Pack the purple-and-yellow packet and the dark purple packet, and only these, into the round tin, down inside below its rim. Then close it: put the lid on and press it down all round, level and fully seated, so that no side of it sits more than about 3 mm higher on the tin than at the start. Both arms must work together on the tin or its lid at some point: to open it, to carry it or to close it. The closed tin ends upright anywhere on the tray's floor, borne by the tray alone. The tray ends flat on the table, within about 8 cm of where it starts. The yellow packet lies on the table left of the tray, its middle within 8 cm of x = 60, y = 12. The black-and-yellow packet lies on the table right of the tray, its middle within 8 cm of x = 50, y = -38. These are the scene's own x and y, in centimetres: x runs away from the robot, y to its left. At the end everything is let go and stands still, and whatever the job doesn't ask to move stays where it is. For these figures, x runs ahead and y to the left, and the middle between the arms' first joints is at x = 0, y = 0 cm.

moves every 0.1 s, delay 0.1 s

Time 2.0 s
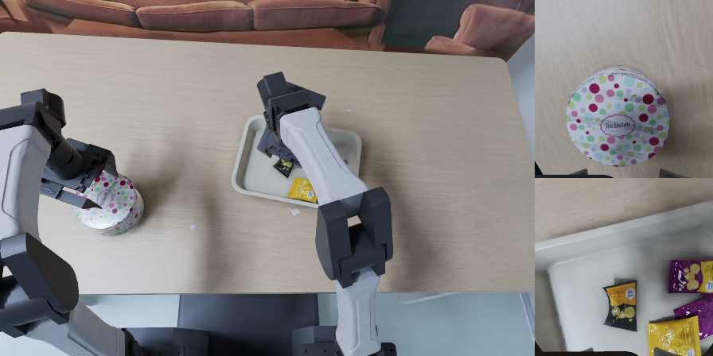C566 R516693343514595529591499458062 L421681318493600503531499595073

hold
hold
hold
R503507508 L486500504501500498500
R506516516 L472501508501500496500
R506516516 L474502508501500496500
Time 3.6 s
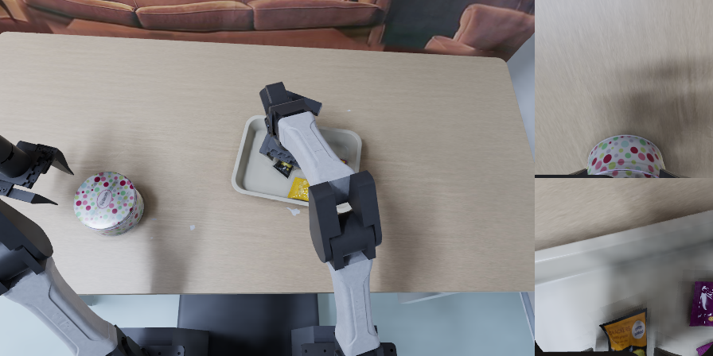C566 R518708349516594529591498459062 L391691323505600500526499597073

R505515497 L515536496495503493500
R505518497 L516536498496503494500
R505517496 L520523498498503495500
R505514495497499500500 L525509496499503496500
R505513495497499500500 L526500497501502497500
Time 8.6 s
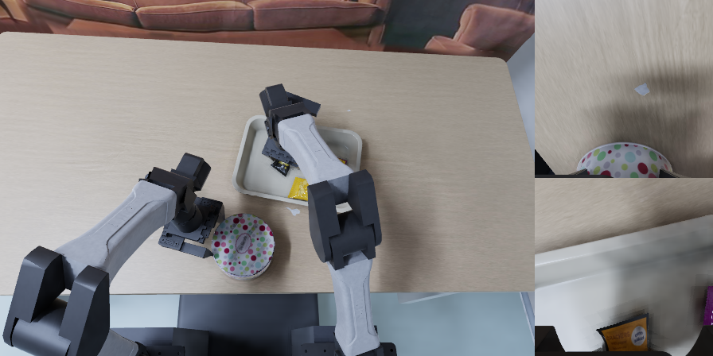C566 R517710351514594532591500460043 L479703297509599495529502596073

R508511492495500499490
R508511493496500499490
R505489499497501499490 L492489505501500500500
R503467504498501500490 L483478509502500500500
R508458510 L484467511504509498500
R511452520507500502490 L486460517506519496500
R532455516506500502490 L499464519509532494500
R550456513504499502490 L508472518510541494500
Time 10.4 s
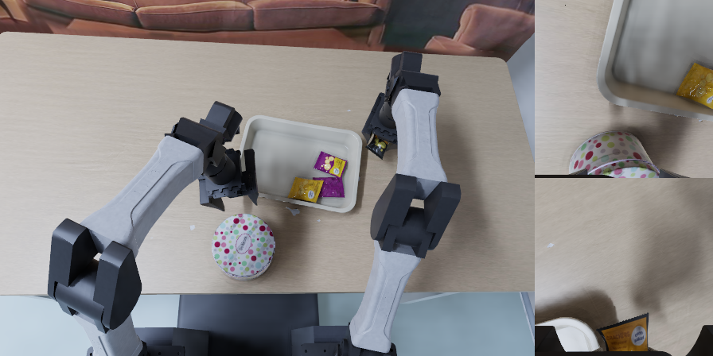C566 R577695355516596525589497455043 L492688313528596507596472503073

R532508507502495501490 L523506525513548497500
R523517504501496502490 L523507523513548497500
R511516504502496502490 L523508522513548497500
R503513504503496501490 L523509522513549496500
R498513502503497501490 L523510524514549496500
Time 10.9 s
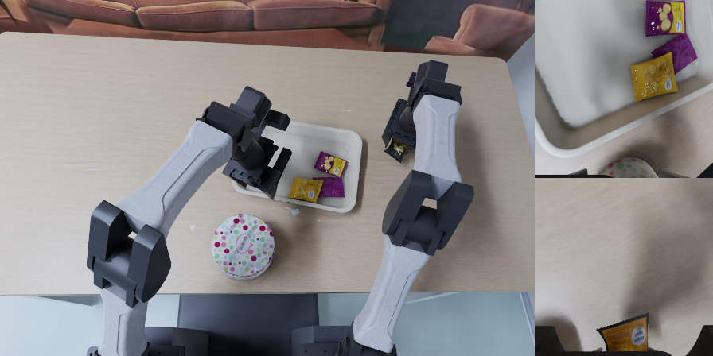C566 R589701356515595526590497457043 L503687322537593505578471445073

R497512502503497501490 L524510524514549496500
R497507502503498501490 L524510524514548496500
R498501504503498501490 L525511524515549496500
R498495505504498501490 L523514524517548495500
R499492506504498501490 L521516523518548494500
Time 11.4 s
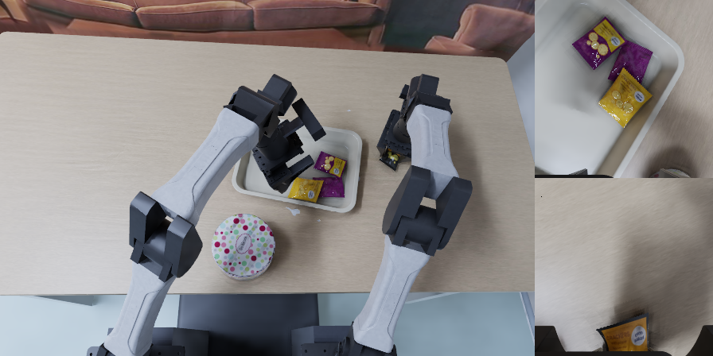C566 R588710356515596525591497458043 L513687329544590496532481407073

R498490505503498501516 L514523517518547494500
R498489506503498501517 L509530514518546493500
R498489506504498501515 L504527508512533496500
R494490508504499502500 L499513501506521498500
R494490508504498502500 L501498505505511497500
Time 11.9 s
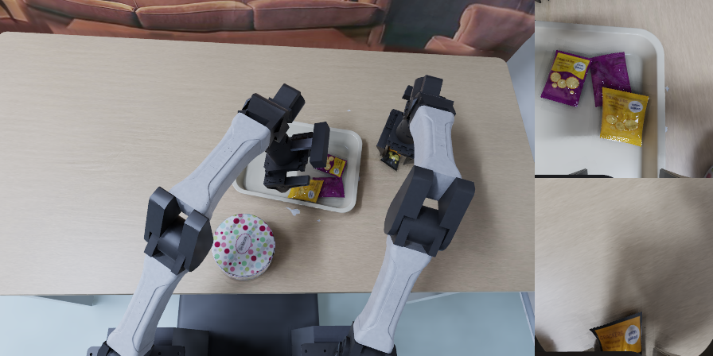C566 R590710355515596525591497458060 L517696334547588488481497402073

R494490507504498501500 L500497504504506498500
R494490507504498501500 L499497504503503499500
R495490507503499501500 L498498503
R496490505 L498497502
R499490505 L498497502
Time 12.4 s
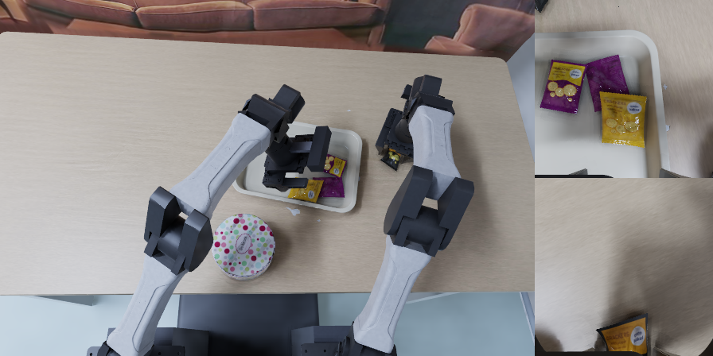C566 R589710356514596526591499459060 L518696334548587487474500403073

R500491504 L499496501
R501492503 L500496501
R501494501 L500498501
R501495501
R501496500
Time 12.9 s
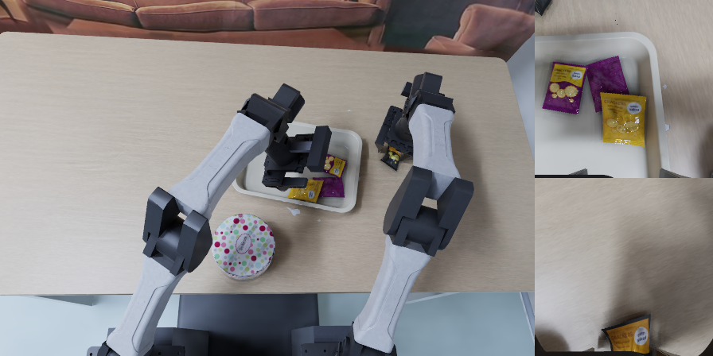C566 R589709357513595528591499459060 L518695334548587488474501404073

R501497501
R501497500
R501497500
R500498500
R500498500
R501498500
R501498500
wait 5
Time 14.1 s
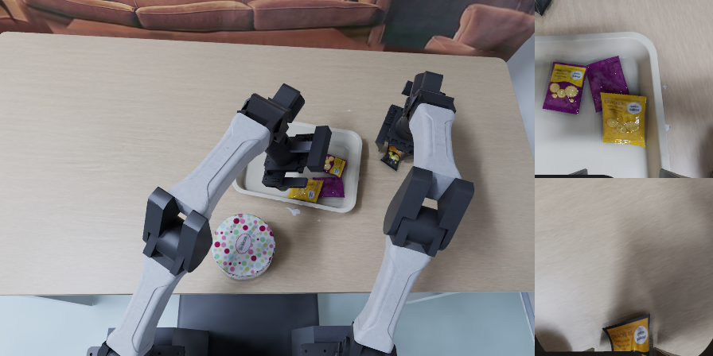C566 R589708357513595528591499459060 L518695334548587488474501404073

hold
L511510498
L522520495501500501500
L517521493
L521526487498500504500
L526527490500499503500
L523532493500498503500
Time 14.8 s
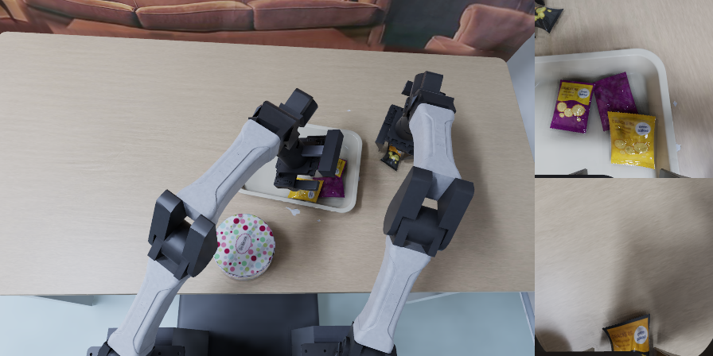C566 R589708357513595528591499459060 L527696335551586494474509404073

L516539490497498505500
L505540491495498506500
L498538494496498505500
L495540495496499505500
L493539493495499506500
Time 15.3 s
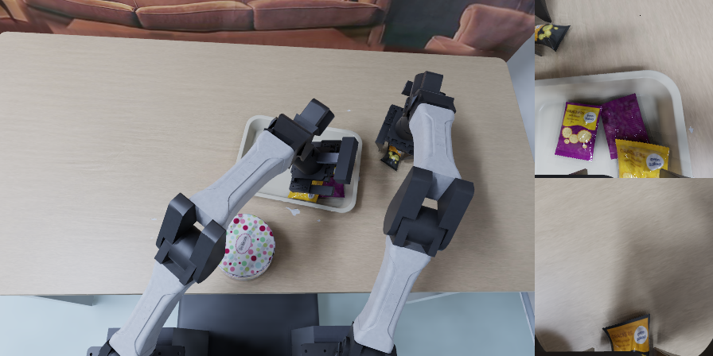C566 R589708357513595528591499459060 L534700335553585498475514404073

L495528494496500504500
L496523495496500504500
L496522494496500504500
L496520494496500504500
L497520500497500504500
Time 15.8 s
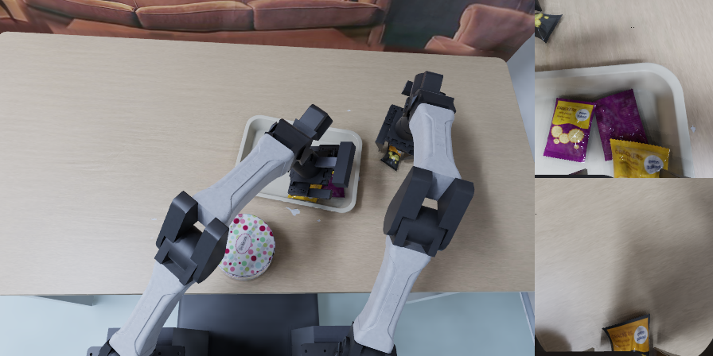C566 R589708357513595528591499459060 L533703334552585498475513404073

L499520506497499503500
L500519510497499503500
L500517511498499502500
L500515510
L498515510498500502500
L498514511499500502500
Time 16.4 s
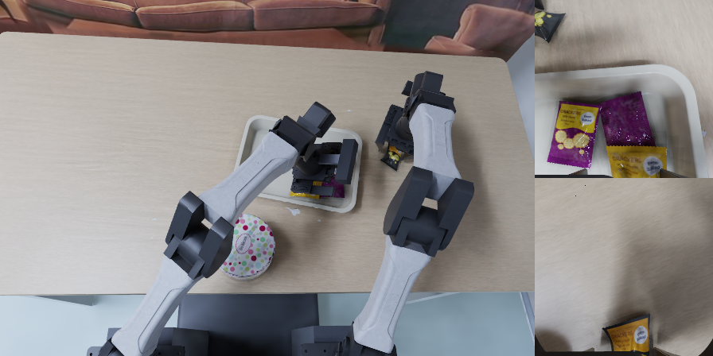C566 R589708357513595528591499459060 L535705337551586497475512404073

L498514513500500501500
L498498511502500499500
L497482507503500498500
L493481502
L489480499501501499500
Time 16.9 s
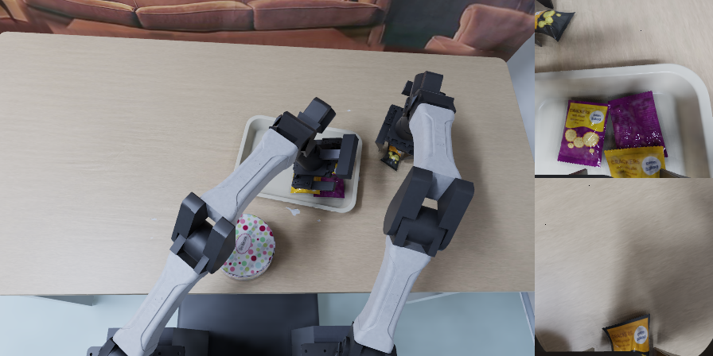C566 R589708357513595528591499459060 L536705339552585498476512404073

L477473500499501500500
L466466503498501500500
L470469505499501498500
L482470509502502495500
L491473503502503495500
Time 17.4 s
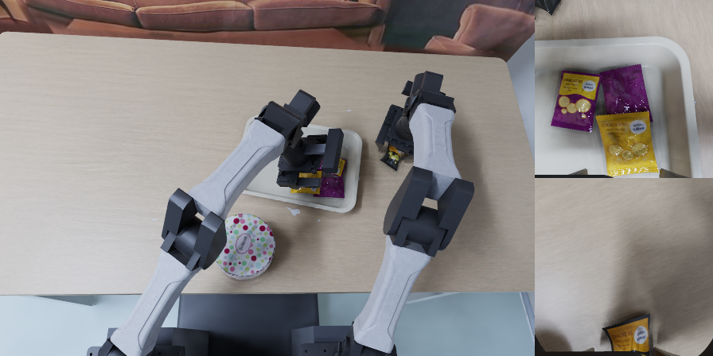C566 R589708357513595528591499459060 L525701339548588494478506403073

L495479498500503496500
L496481497500503497500
L496481497501503497500
L495480501502503496500
L496480501502502496500
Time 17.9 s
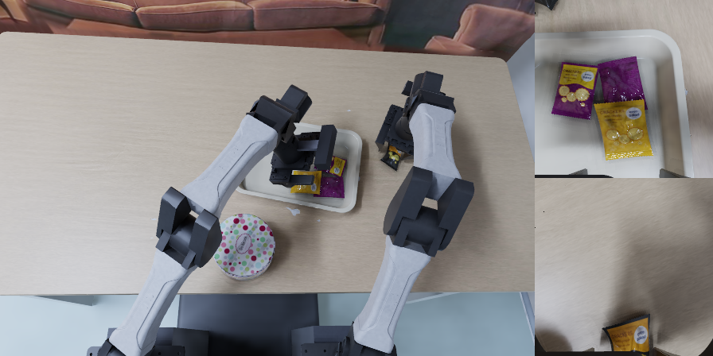C566 R589708357513595528591499459060 L522699339548587492476504403073

L497483501501502496500
L498486499501502497500
L500486499501502497500
L500487499501501497500
L500486499501501497500
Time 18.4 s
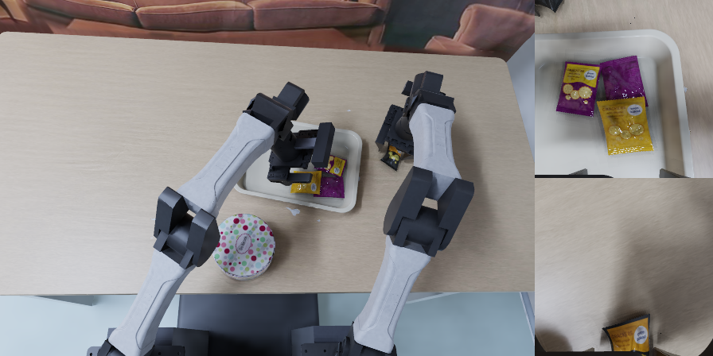C566 R589708357513595528591499459060 L521698339548587492476504403073

L500487499501501497500
L499491499
L499497499
L499503499
L499506499
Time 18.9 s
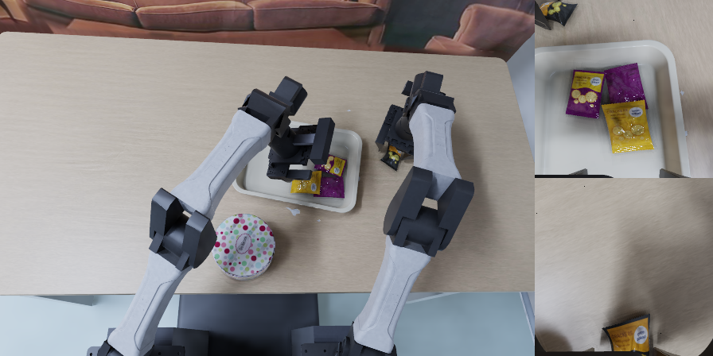C566 R589708357513595528591499459060 L521693339552585493475507403073

L499506499
L499506499
L500505500
L500502501
L501502501
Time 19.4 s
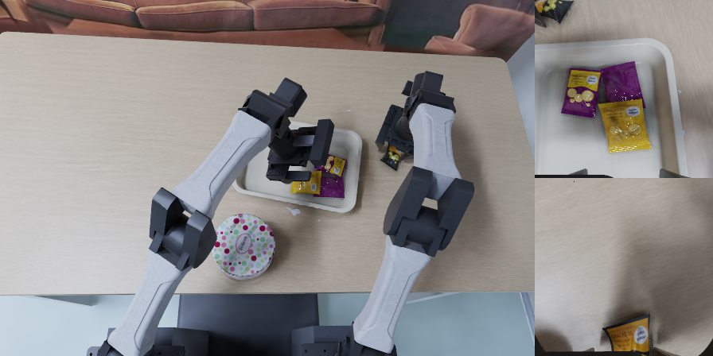C566 R589708357513595528591499459060 L521694339551586492475506403073

L501502501
L500502501
L500502501
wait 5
L510510496497495500500
L520518493494489499500
L526523489490484498500
L528523484488483498500
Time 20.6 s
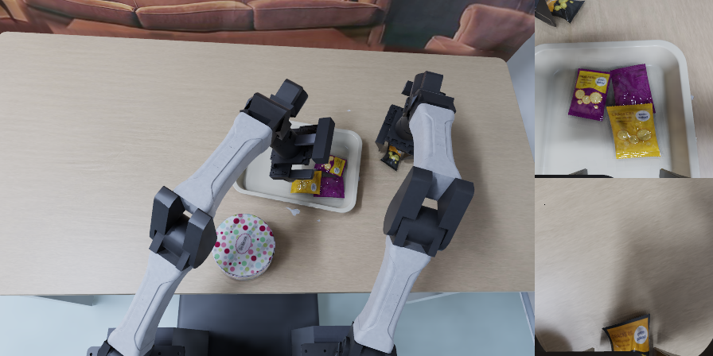C566 R589708357513595528591499459060 L523697341554584496481507402073

L524519483489486498500
L516521485491490500500
L510521488493493500500
L507515492496496500500
L504513492497498500500
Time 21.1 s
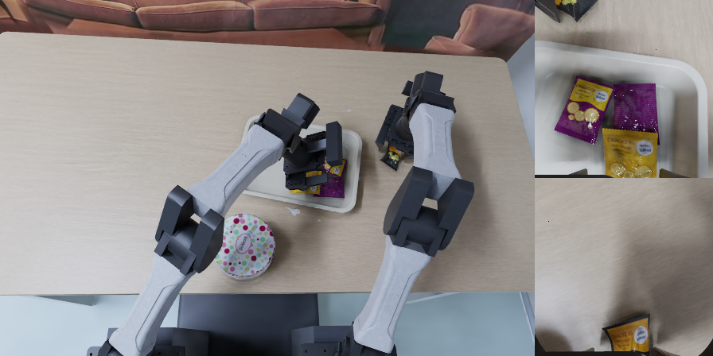C566 R589708357513595528591499459060 L530705338556583497495500400073

L505509494
L505507495
L505503496
L505504496
L504507494
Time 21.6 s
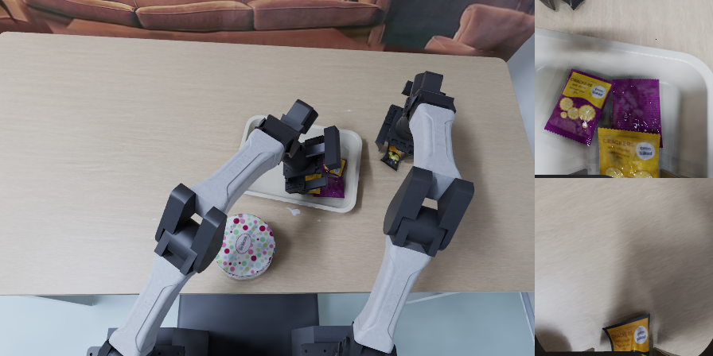C566 R589708357513595528591499459059 L530709338556583497496499400073

L504508494
L504506494
L503506493
L503506493
L503506493
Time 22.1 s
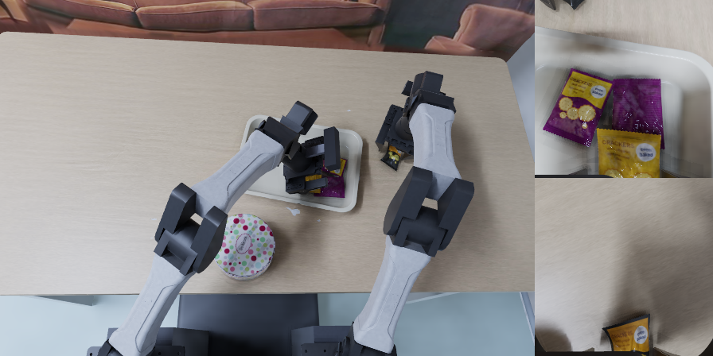C566 R589708357513595528591499459059 L531710338557582498496500400073

L503506493
L503506493
L502506493
L502505493498500502465
L502505493498500502465
L501505494498500502479
L500505496498500501482
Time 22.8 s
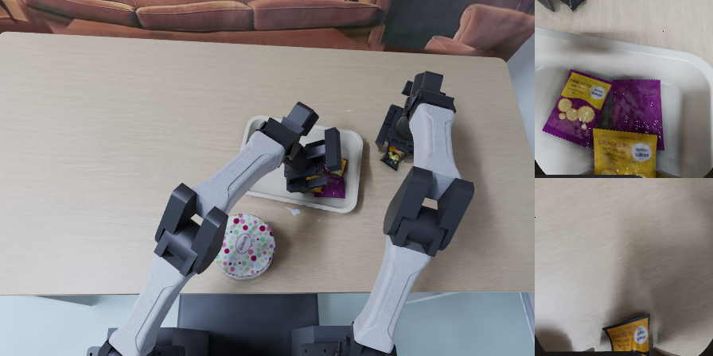C566 R589708357513595528591499459059 L531710338557582498496500400057

L500505496498500501482
L500505496498500501482
L500505496
L500505496
L500504496
L500504497
L500504497
L501504498
L501504498
L501504498
L501504498
L501504498
L501504498
L501504497
L501504498
R500489502 L502492500
R501477504 L504481503
R500464508 L502471511501499499490
R500461512504499499500 L498462524505496496490
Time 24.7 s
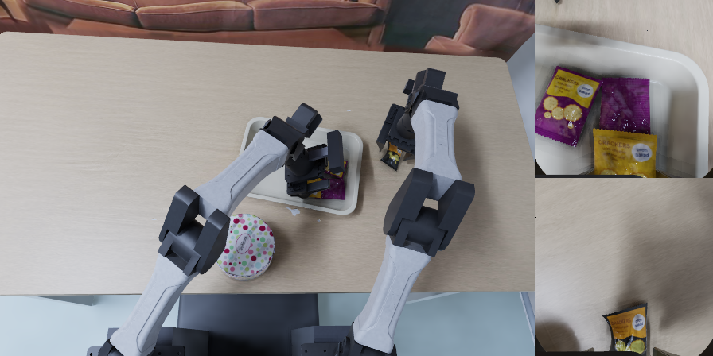C566 R588703356513596526591499459059 L531709333553584491496492400057

R486474495503486502500 L477453537508489495490
R473486482502472505500 L459448546510483495490
R461491470500461508500 L438449555510476496490
R456484471504455509500 L427441562512472496490
R454481474507452510500 L425441564514472495490
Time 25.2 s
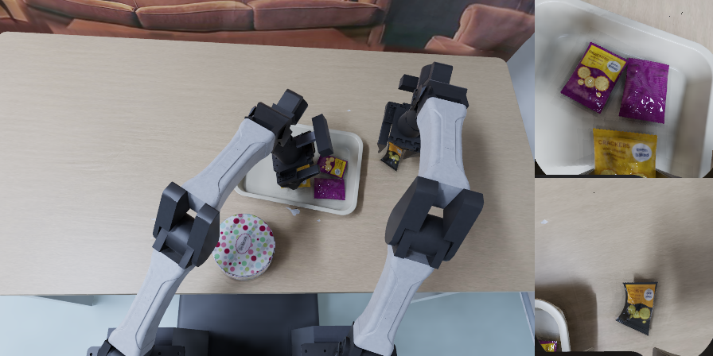C566 R582694349501596528598504480059 L520704340552585497512489401057

R453483473507451511500 L426447562514474496490
R450487471510452511505 L427460560513476497490
R447491467512453511505 L427469561513477498490
R443492463517454512505 L434471558513479498490
R442492464521455513500 L440473554513480498490
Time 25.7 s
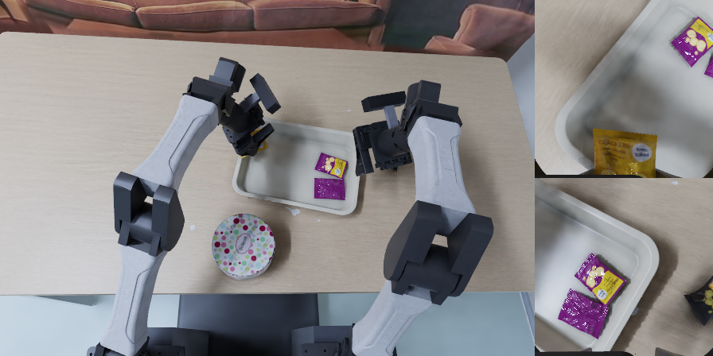C566 R564690334472592528591517537065 L493698359551584518544493410057

R440493461522456514500 L446482549512481499490
R439494461522456515500 L448490543509481500490
R439495460522456515500 L447494542508481500490
R439495460522457515500 L445493543509480500490
R441497461523457515506 L451495538509483500490
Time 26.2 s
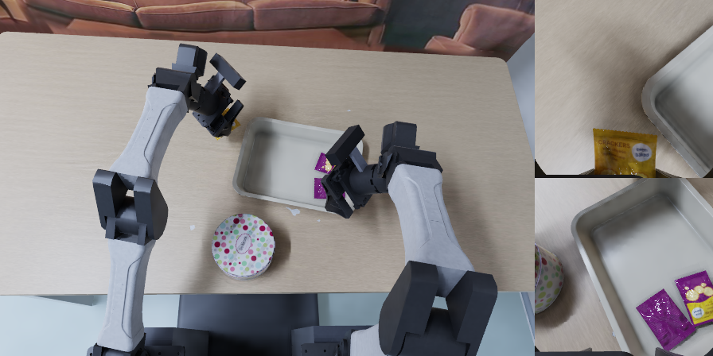C566 R542688315442578524555516582065 L475698372545583533563496423057

R442499462524458516506 L459497532508486501490
R448511467527461518500 L471502524505491502490
R454521472529465520500 L479507520504495502490
R462525476527470519500 L484507516503497502490
R467524479525474518500 L486505514503498502490
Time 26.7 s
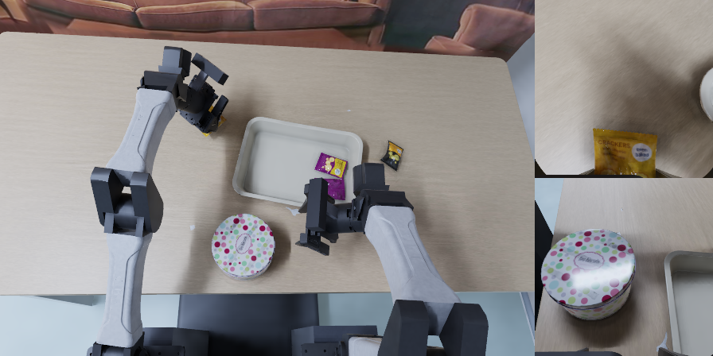C566 R522694300419558510508494599071 L467706377540584536572495431057

R477512489518482513500 L486498515506498502490
R486504495510490509500 L485493515508498501490
R492501500505495505500 L485491514508498501490
R495502499501497503500 L485491512507499502490
R496504498499498502500 L486491512506499502519
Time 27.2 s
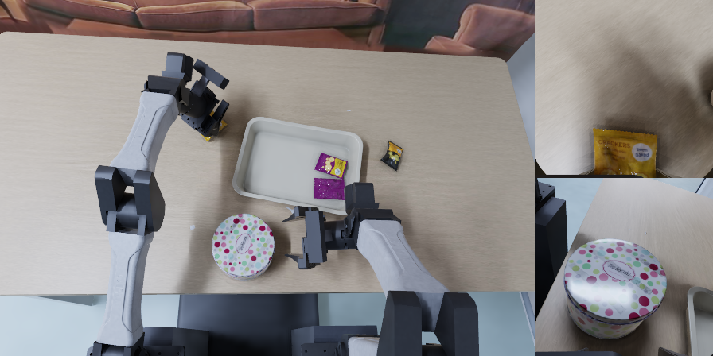C566 R516697297412547506493475596071 L467710377540585535573494432057

R496504498 L486492513506499502519
R497504498 L485492513506499502516
R498502498 L483493515507499503500
R499502499 L483493515507499503500
L483493515507499503500
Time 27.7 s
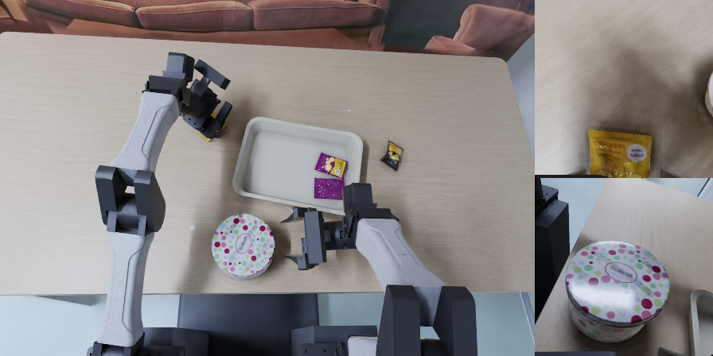C566 R515698296411545504492475597071 L468710376541584535573492432075

L483493515507499503500
L483493513506499502500
L484494510505499502500
L487494508504499502500
L493495504
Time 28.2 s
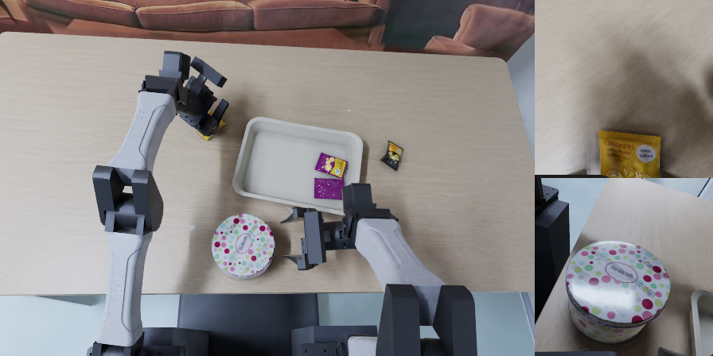C566 R515698296411545504492475597071 L465709379539583539574497433075

L500495501
L503495501
L503495501
L503496501
L502496501
L501496501
L501496501
L501496501
L501496501
L500496501
L500476504504500499500
L501455507508500498500
L501441507510500498500
L502433505511501498500
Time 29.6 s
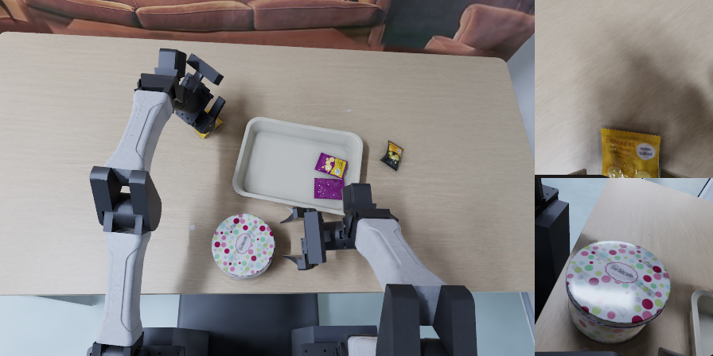C566 R515698296411545504492475597071 L463707380538583541574499433075

L503438484503507495500
L505448464496512492500
L509463444496516488500
L510475432500516485500
L512484418500516484500
